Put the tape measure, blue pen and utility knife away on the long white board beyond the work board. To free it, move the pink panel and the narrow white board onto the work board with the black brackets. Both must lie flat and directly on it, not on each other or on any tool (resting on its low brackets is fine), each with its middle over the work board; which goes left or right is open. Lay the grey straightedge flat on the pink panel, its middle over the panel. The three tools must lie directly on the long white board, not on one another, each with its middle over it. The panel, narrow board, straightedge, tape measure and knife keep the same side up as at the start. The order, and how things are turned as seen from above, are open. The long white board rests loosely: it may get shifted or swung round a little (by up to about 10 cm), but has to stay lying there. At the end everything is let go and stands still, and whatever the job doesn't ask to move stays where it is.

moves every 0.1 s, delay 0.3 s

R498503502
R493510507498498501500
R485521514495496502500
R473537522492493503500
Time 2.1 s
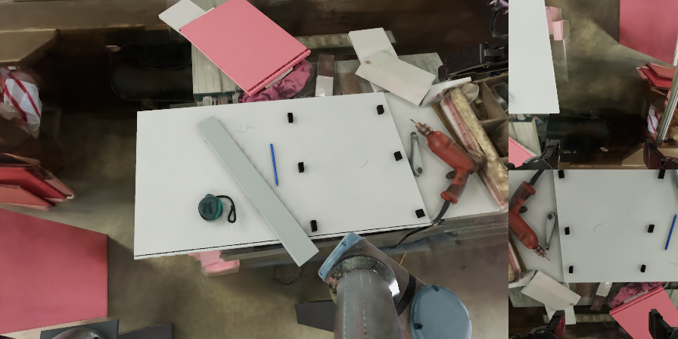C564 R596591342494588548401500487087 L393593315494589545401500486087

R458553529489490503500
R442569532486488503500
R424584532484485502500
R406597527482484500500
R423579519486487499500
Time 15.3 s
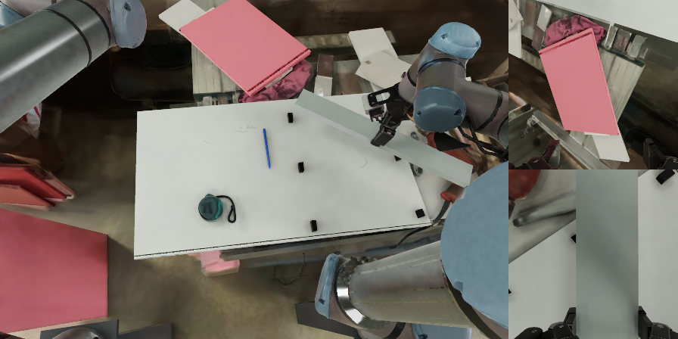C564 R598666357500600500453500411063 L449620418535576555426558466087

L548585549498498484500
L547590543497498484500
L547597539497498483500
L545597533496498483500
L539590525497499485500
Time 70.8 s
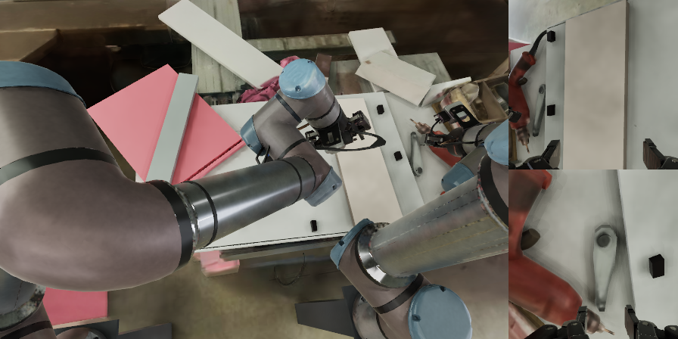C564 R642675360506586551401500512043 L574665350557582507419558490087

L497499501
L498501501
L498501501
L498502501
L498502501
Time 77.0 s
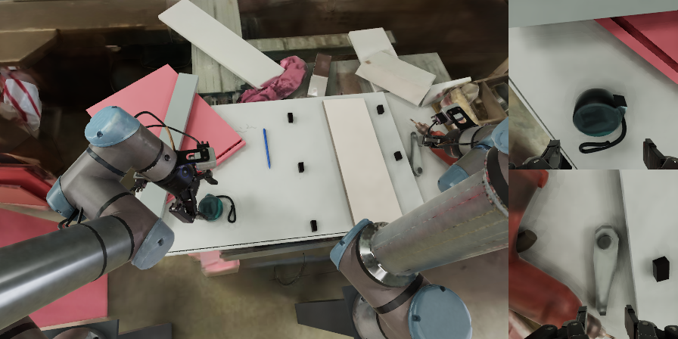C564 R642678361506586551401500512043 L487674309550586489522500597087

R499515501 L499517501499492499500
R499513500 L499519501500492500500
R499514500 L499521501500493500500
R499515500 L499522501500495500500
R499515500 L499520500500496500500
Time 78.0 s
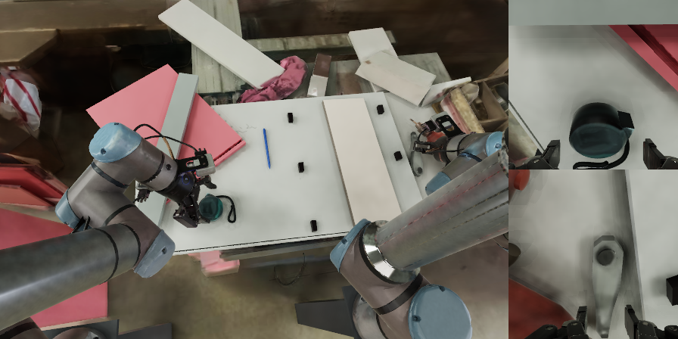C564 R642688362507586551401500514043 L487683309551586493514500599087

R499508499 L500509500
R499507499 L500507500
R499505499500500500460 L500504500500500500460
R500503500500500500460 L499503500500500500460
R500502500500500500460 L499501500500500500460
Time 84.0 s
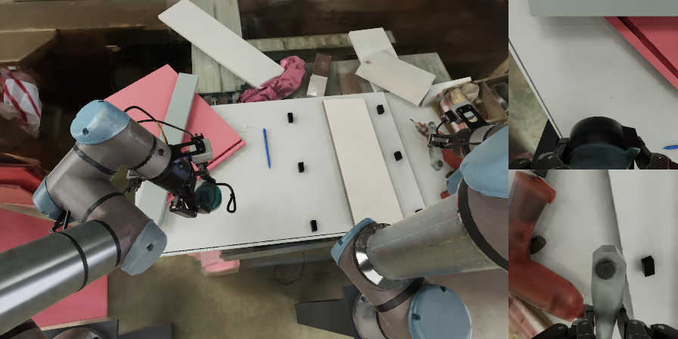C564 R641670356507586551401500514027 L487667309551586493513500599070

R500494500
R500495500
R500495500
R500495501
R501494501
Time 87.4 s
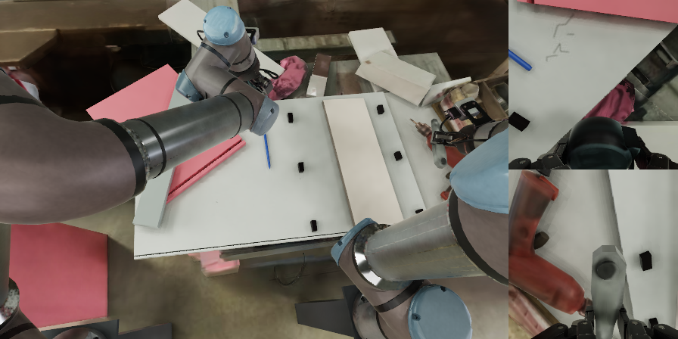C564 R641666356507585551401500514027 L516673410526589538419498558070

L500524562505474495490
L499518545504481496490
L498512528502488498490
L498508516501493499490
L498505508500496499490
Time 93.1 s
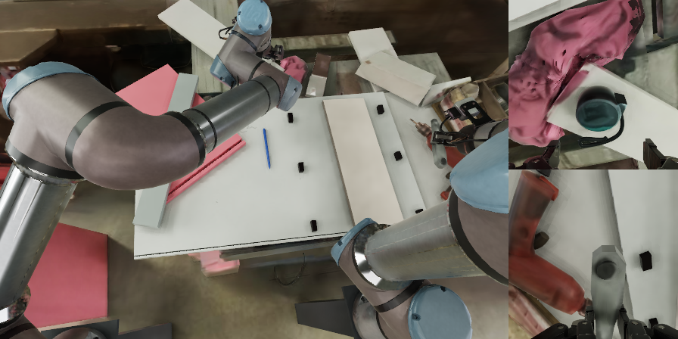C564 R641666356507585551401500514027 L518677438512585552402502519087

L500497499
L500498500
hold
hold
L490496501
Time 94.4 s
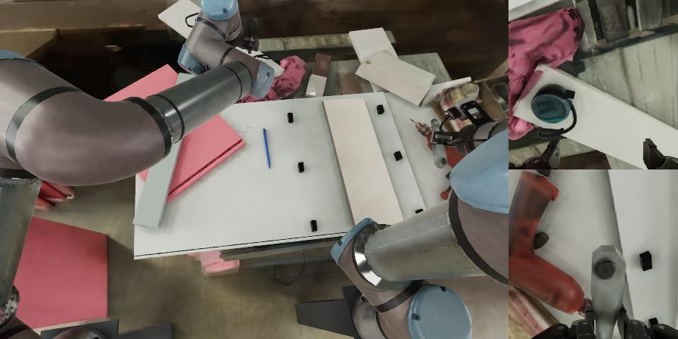C564 R641666356507585551401500514027 L495670437511585551402502519087

L360469453
L393476461
L367472439
L399479451
L380477430
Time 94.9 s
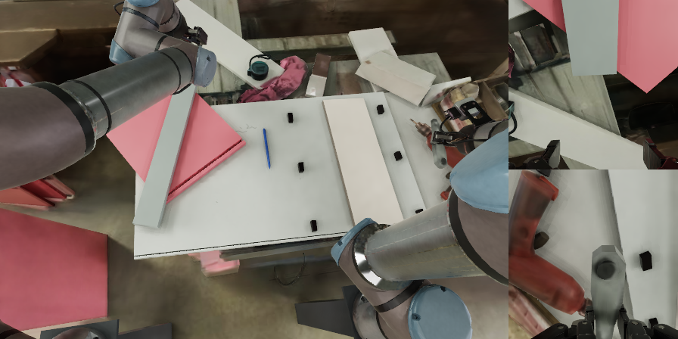C564 R641666356507585551401500514027 L453660429511586551402502519087

L410483444
L399483426
L399484417501500500500
L420488431
L428490432
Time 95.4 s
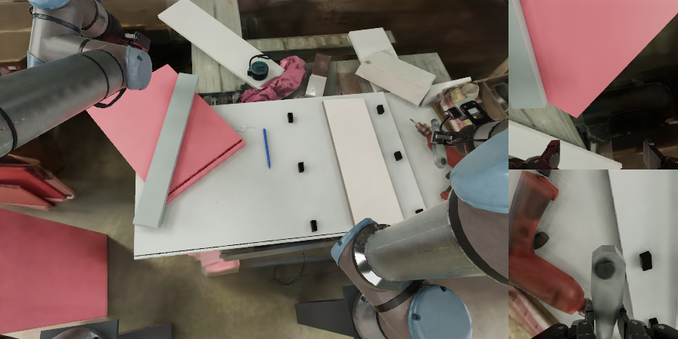C564 R641666356507585551401500514027 L421653412512586551402502519087

L447494446
L464496461
L478498475
L488499486
L494499493
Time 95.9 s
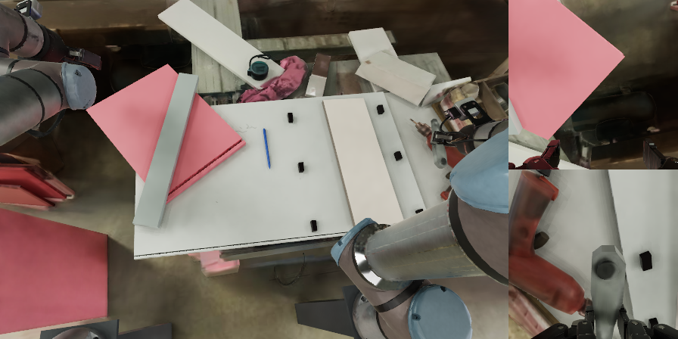C564 R641666356507585551401500514027 L399650393511585551402502519087

L497499497
L498500499
hold
hold
hold
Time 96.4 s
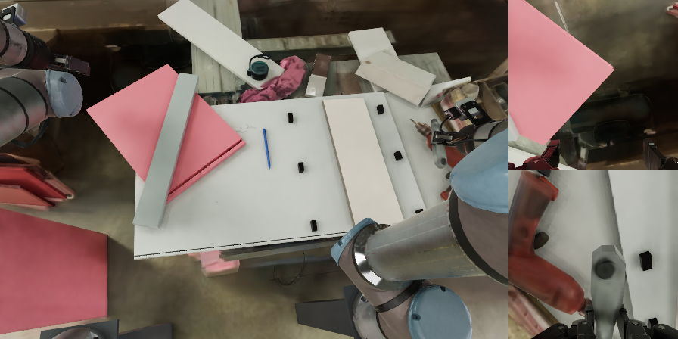C564 R641666356507585551401500514027 L395650389511585551402502519087

hold
R501499503
R501498510499500501490
R502496522498500501490
R501494537496501502490
R499492555495502502490
R494491573494502502490
R487492591493503501490
R475493607493504501490
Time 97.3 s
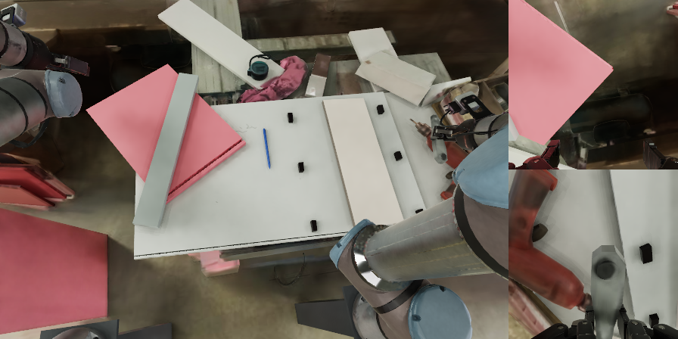C564 R642665362506587550401499514027 L395650389512585551402502519087

R460496622494504500490
R463498597495504500490
R448502605496504499490
R429505613497504498490
R439505590498503498490
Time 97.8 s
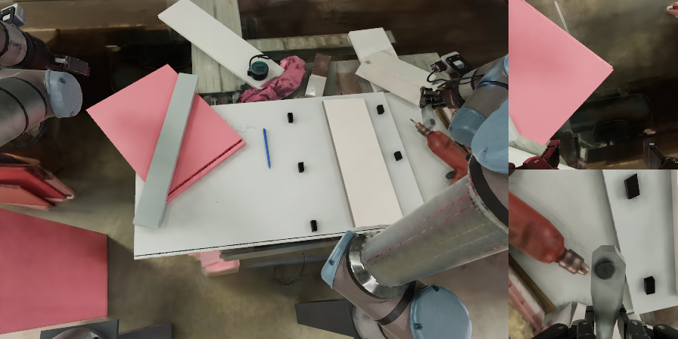C564 R637663388507590544401499517027 L395650389512585551402502519087

R418509601498504498490
R396513605499505497490
R412512584500504498490
R388516588501504497490
R414513562501503498490
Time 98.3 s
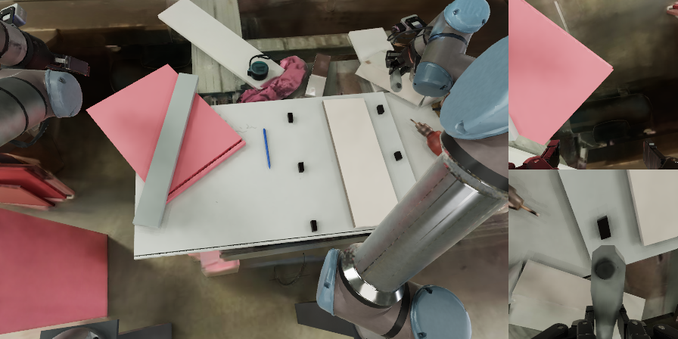C564 R617664422510591541402501521027 L395650389512585551402502519087

R389517567502504498490
R365521566503504498490
R386518552503503498490
R365522549504504498490
R400517533503503498490
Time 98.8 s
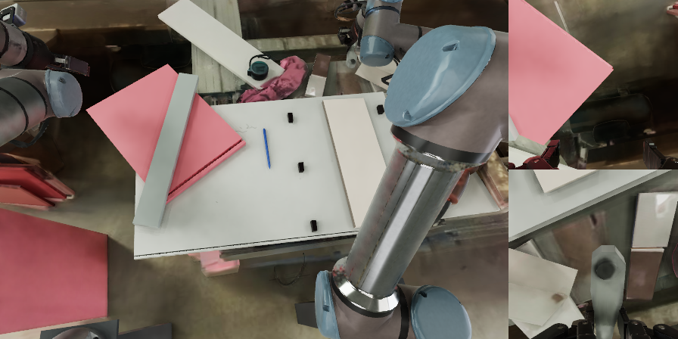C564 R590668444513590541403503525027 L395650389512585551402502519087

R381521530504503498490
R367524524506503499490
R391520517505502499490
R382522511506502500490
R384522504506502500490
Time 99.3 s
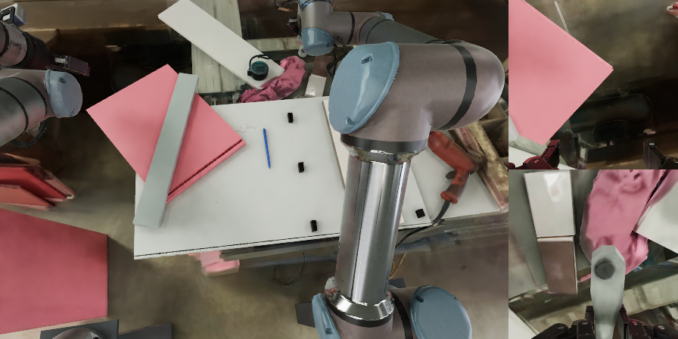C564 R551674459517588544404504529027 L395650389512585551402502519087

R386522499506502500490
R398520496505502500490
R421515494504502500490
R448510495
R470507496
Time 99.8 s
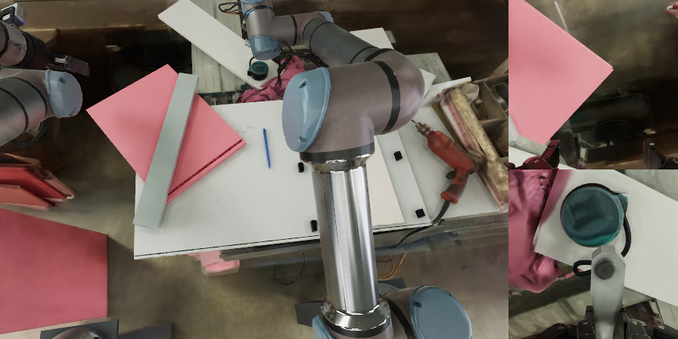C564 R519680462518585549405503531027 L395650389512585551402502519087

R485504498
R493503499
R497502500
R498501500
hold
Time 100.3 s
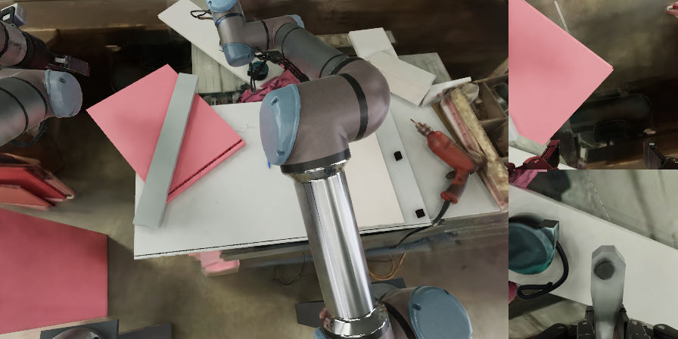C564 R503683461519584551405502532027 L395650389512585551402502519087

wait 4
R500507500
R500513501
R500515501
R499518502
R499520502500501500490
R499517502
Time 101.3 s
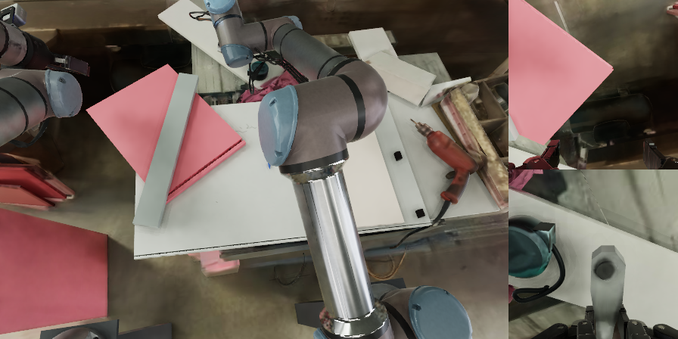C564 R502684461519584551405502532027 L395650389512585551402502519087

R500517501
R500516501
R500514501
R500512501
R500509500
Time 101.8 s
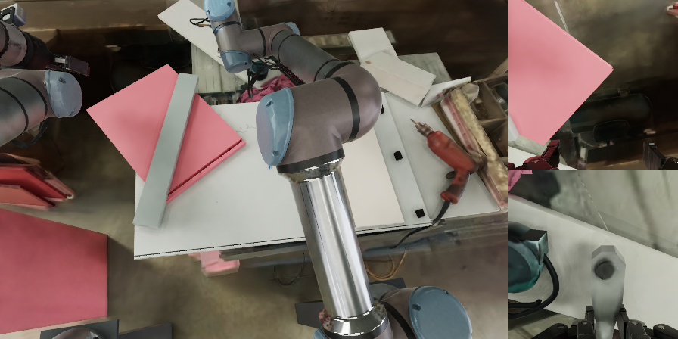C564 R502690462520584550406502533027 L395650389512585551402502519087

R500506500
R500504500500500500514
R500503500500500500514
R500502500500500500514
R500501500500500500514
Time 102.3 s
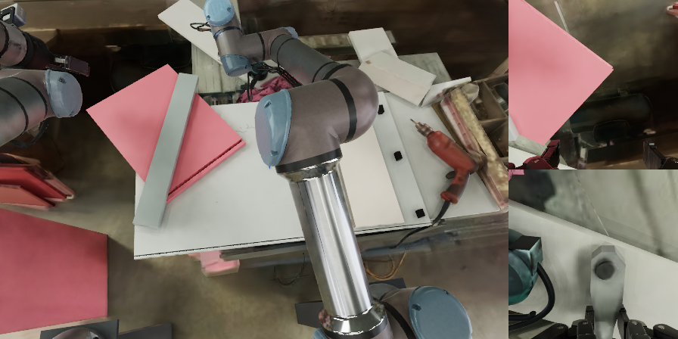C564 R502693462520584550406502533027 L395650389512585551402502519087

R500500500500500500508
hold
hold
hold
hold
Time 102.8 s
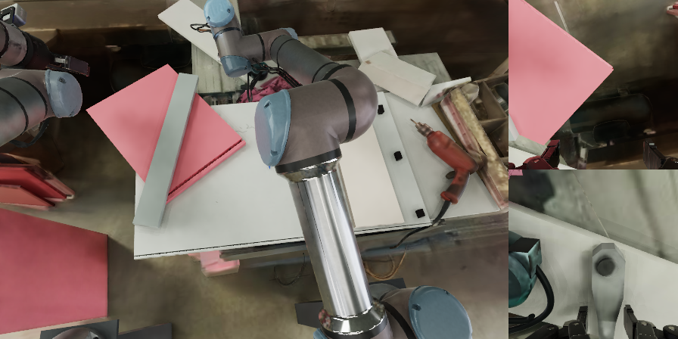C564 R502694462520584550406502533041 L395650389512585551402502519087

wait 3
R500487500
R500475500
R502452496500500500485
R503431493501500501485
R503440493501500501485
R503457493
R503474496
R502486498
R502492499
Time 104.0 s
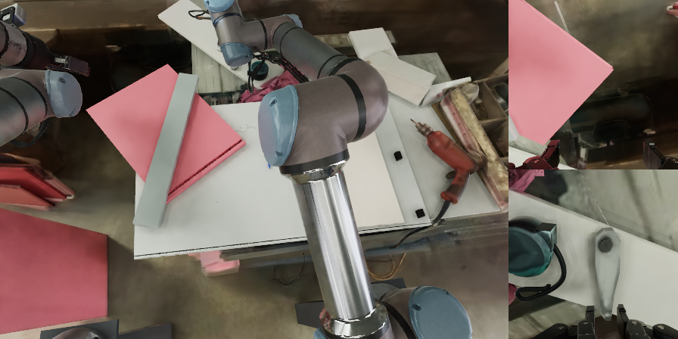C564 R502680460519584550406502533025 L395650389512585551402502519087

R501495499
R501496500
R501497500
R501497500
R501497500
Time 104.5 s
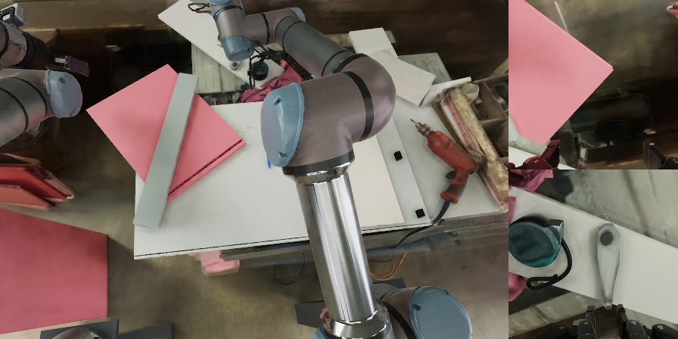C564 R503677460519584550406502533025 L395650389512585551402502519087

R501497500
R500498500
R500498500
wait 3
R500499499
R501499494500499500500
R502498487499498500500
R503497478499496500500
R505496468499494500500
R506496457499492500500
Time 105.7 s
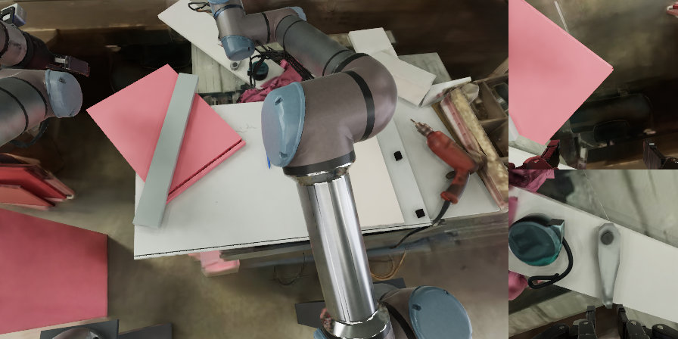C564 R503676459519584550406501533025 L395650389512585551402502519087

R508496445499490500500
R511496434499489500500
R513496423499488501500
R516497412499487501500
R519498403499486501500
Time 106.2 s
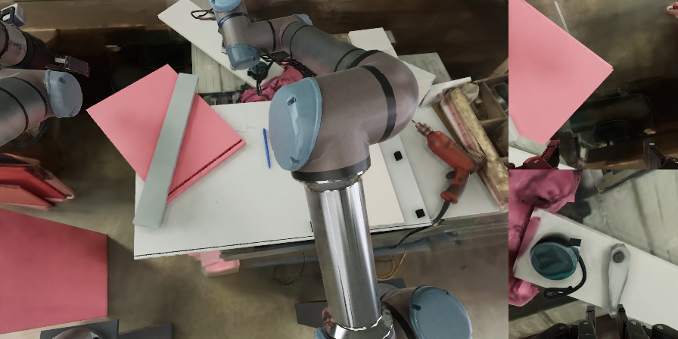C564 R505675449516585551404502527025 L395650389512585551402502519087

R521500395499486501500
R524502388499486501500
R525504384499486501500
R526505382499486501500
R527506383500486500500
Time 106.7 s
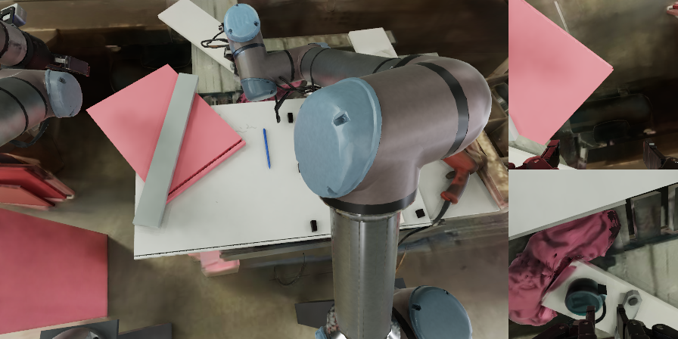C564 R509674423508586551401501514025 L395650389512585551402502519087

R527507387500487500500
R526508393500488500500
R523508402500489500500
R520508415500491500500
R516507431500492500500
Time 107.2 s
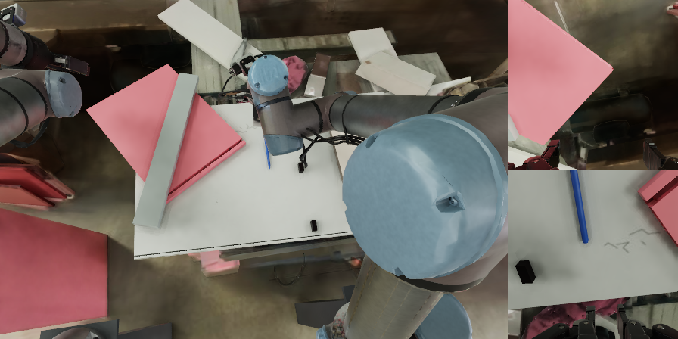C564 R517675388500586551400500500025 L395650389512585551402502519087

R512505449500494500500
R508504467500496500500
R504502481
R502501490
R501501496
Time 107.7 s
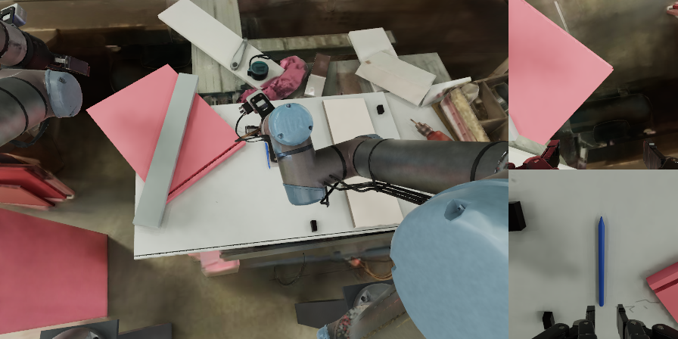C564 R522677364495586551400500491025 L395650389512585551402502519087

R500501498
hold
hold
hold
R500507500
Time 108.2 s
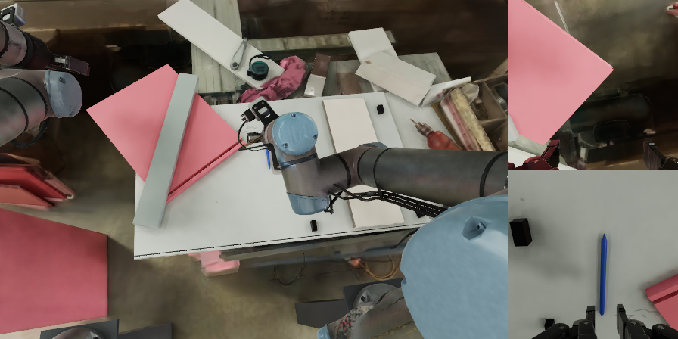C564 R523677360495586551401500489025 L395650389512585551402502519087

R500513499
R501517499
R501521499
R501523499
R501519500
R501519500
R501520500
R500517500
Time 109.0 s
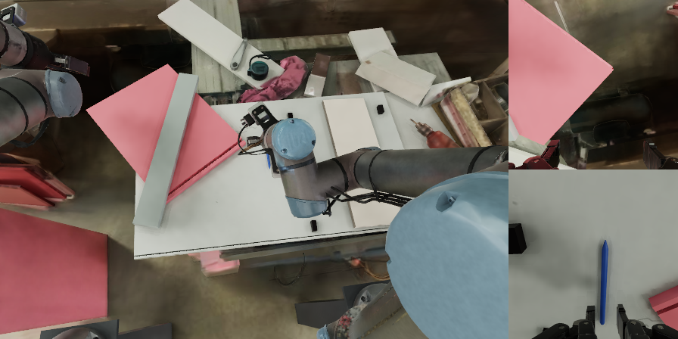C564 R523682360494586551401500489025 L395650389512585551402502519087

R500515500
R500511500
R500508500
R500506500500500500474
R500504499500500500474
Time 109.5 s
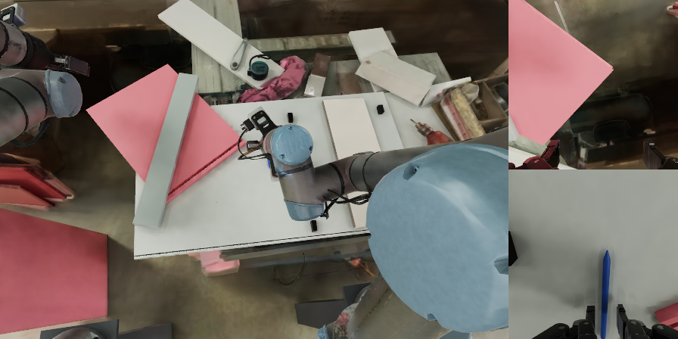C564 R523687360494586551401500489025 L395650389512585551402502519087

R500503499500500500474
R500502499
R500502500500500500490
R500501500500500500493
R500501500500500500493
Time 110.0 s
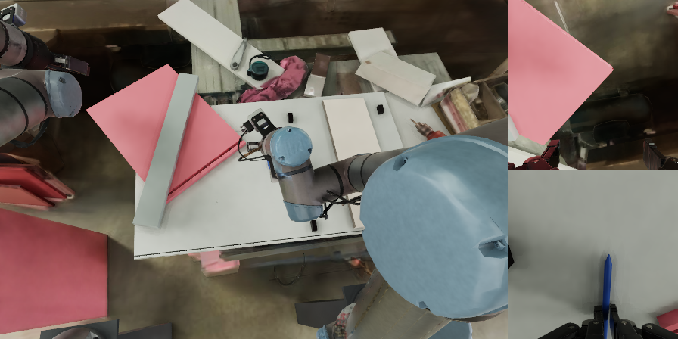C564 R523688360494586551401500489009 L395650389512585551402502519087

R501501500500500500493
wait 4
R500494500
R500487500
R500464500
R500442501
R500447501
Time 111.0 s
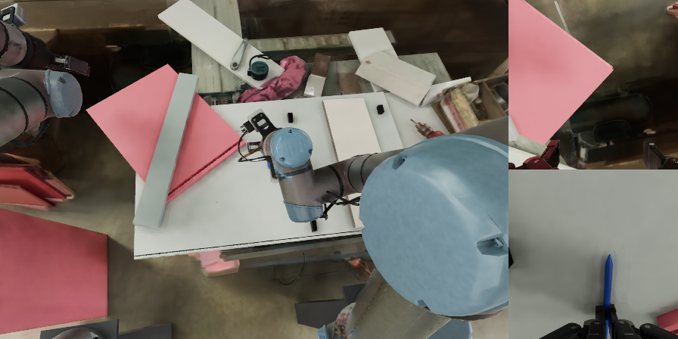C564 R523688360494586551401500489007 L395650389512585551402502519087

R500459501
R500475500
R500486501
R500492501
R499495501
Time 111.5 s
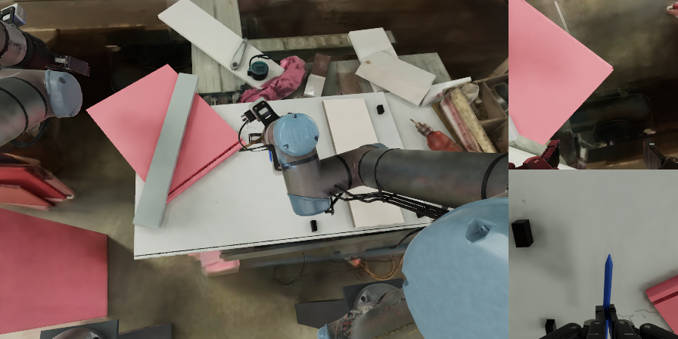C564 R523677360494586551401500489007 L395650389512585551402502519087

R499497501
R499497501
R499498501
R499498501
R499498501
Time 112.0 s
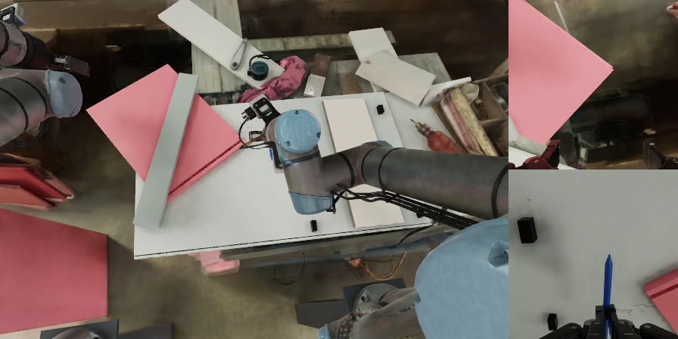C564 R523674360494586551401500489007 L395650389512585551402502519087

R499498501
R499498501
R500498501
R500498501
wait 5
R499500503
R497499509500501500493
R494498520500502500493
R490497533499503500493
R486496548499504500493
R481496561499505500493
R478495574499506500493
R474496585499508499493
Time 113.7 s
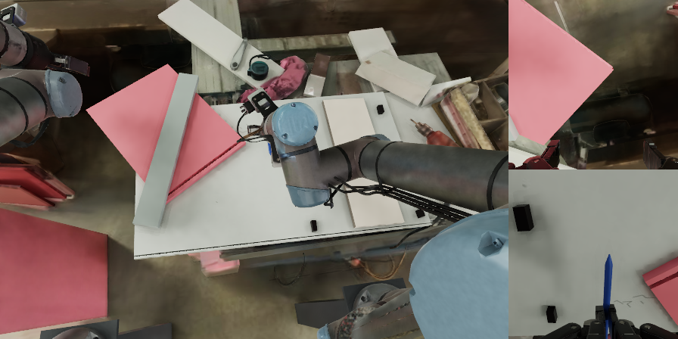C564 R522673364495586552400500490007 L395650389512585551402502519087

R472496594500508499493
R469498600500509499493
R467500605500510499493
R466502608500510499493
R466504608500511500493
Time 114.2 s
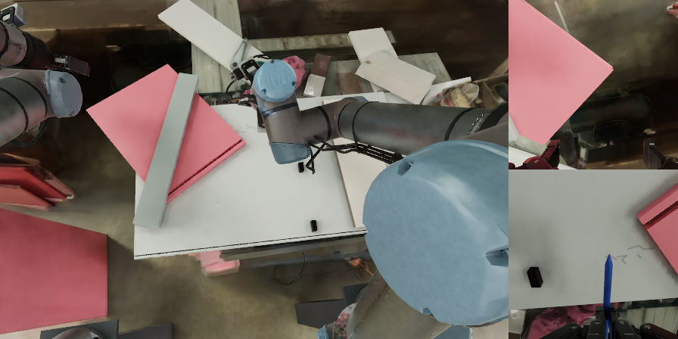C564 R515671387499586551400500497007 L395650389512585551402502519087

R467507607500511500493
R468510604500511500493
R469513600500511499493
R471516594500511499493
R473518587501511499493
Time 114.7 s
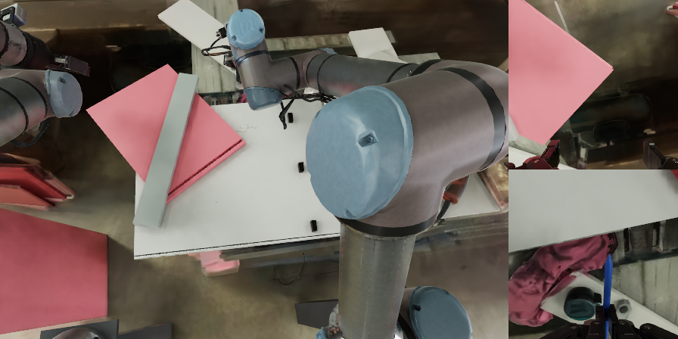C564 R506671420505586551400501508007 L395650389512585551402502519087

R475520579501511499493
R478521571501510499493
R481522562501510499493
R484522554501509499493
R487522546501509499493
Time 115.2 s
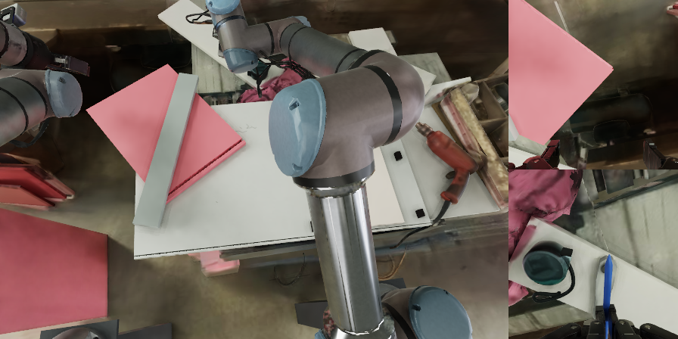C564 R498674449511585551402501520007 L395650389512585551402502519087

R489521538501508499493
R491519530501507499493
R493517523501506500493
R495515517500504500493
R496512512
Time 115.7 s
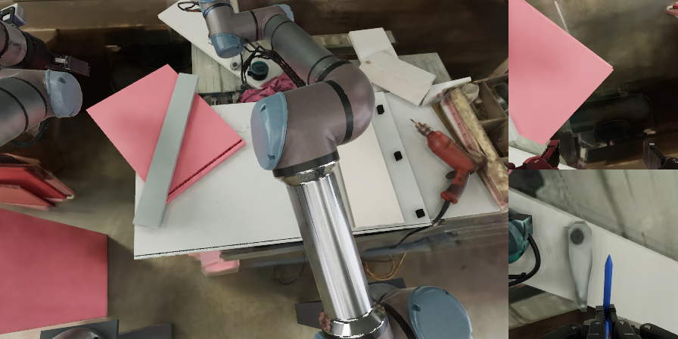C564 R493680465517584551404502529007 L395650389512585551402502519087

R497509507
R498507503
R499505501
R499505500
R500504500
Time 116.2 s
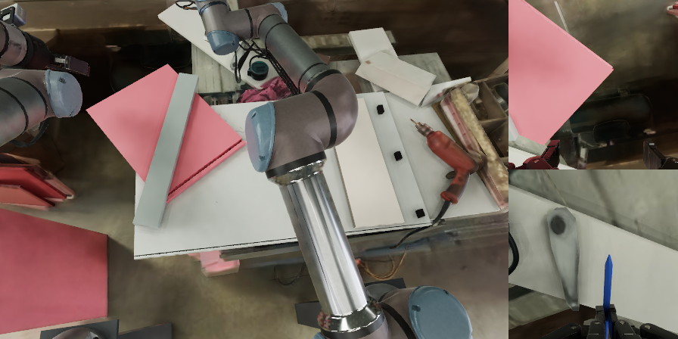C564 R492683470519584551406502533007 L395650389512585551402502519087

R500504500
R500504499
R500504499
R500504499
R499504499
R499504499
R499504499
R500504499
R500504499
R500504499
R500504500
R499503500
R499503500
R499502500
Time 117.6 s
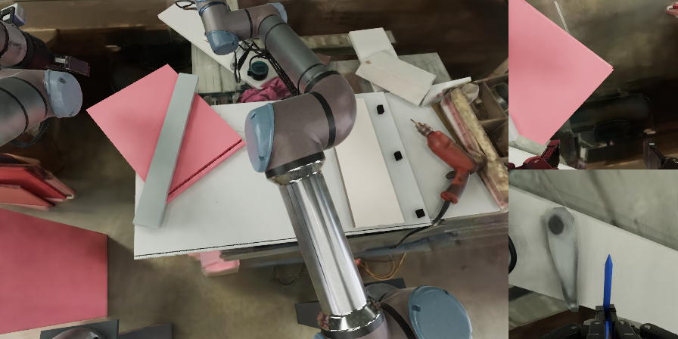C564 R492683471519584550406502533007 L395650389512585551402502519087

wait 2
R500507499
R500513498
R501516497
R501521496
R501523496500499500493
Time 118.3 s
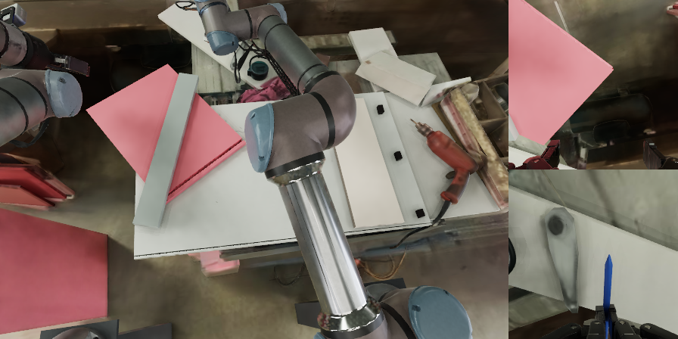C564 R492684471519584550406502533007 L395650389512585551402502519087

R501520497
R501520498
R500519498
R500517499
R500515499
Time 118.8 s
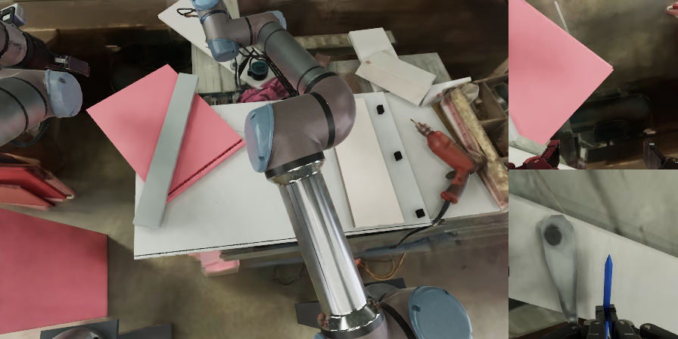C564 R492689470519584551406502533007 L395650389512585551402502519087

R500512499
R500509499
R500507499500500500514
R500505500500500500513
R500504500500500500513
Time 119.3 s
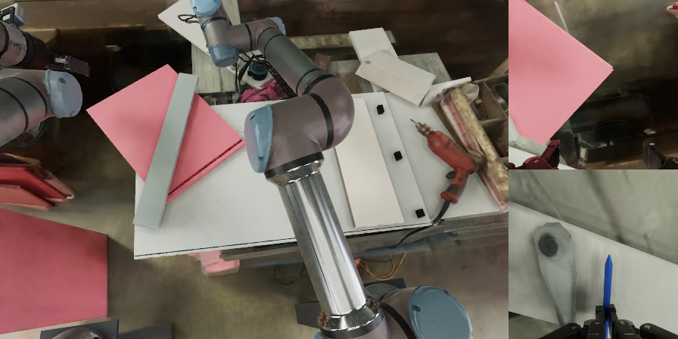C564 R492693470519584551405501532007 L395650389512585551402502519087

R500503500500500499513
R501502500
hold
hold
hold
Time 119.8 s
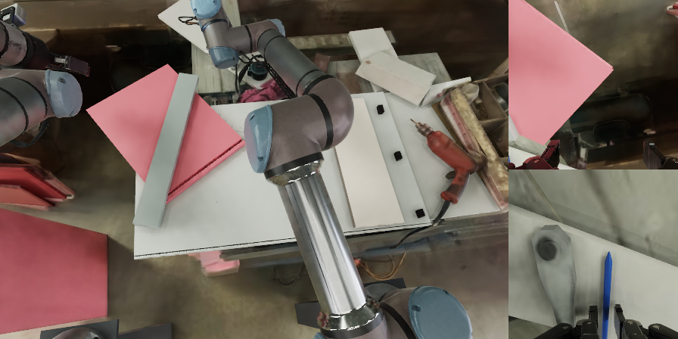C564 R492694470519584551405502533020 L395650389512585551402502519087

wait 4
R499488500
R499475500
R501455496500500501540
R503434493500500501540
R505421490501500501540
R507417486500500500540
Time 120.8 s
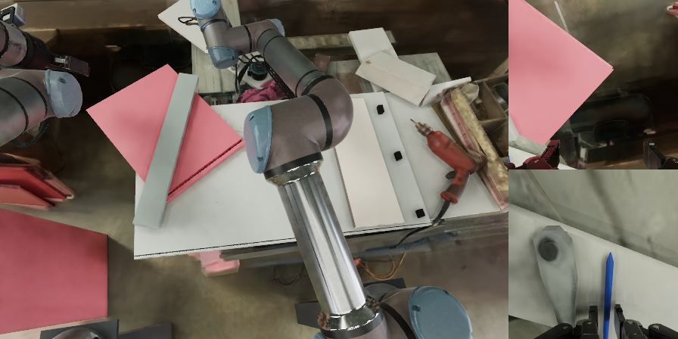C564 R493693469520584550405503532020 L395650389512585551402502519087

R508413485500500500540
R508411484500500500537
R507431488500500500527
R505452492500500500526
R504472495500500500512
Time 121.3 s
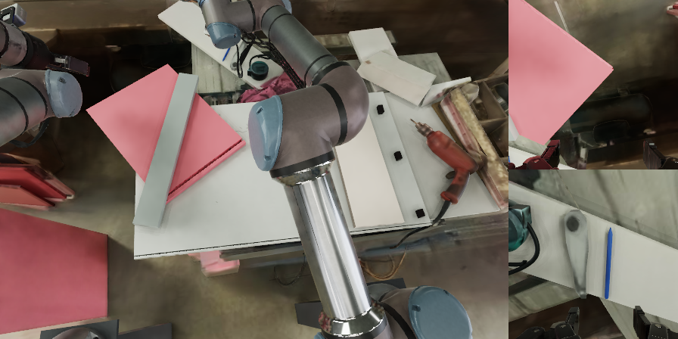C564 R493672466519584550405502532061 L395650389512585551402502519087

R503485498
R502491499
R502493500
R501495500
R501495500
